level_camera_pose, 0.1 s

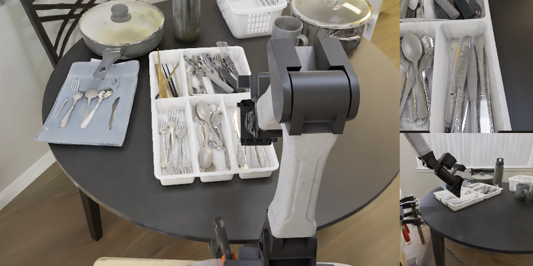R 121 747 709, -5 70 71, 100 2 5, 15. Camera 819, 0 71 70, 100 0 0
R530687427495570571600502505015

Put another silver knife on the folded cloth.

R529686430498572569600504499015
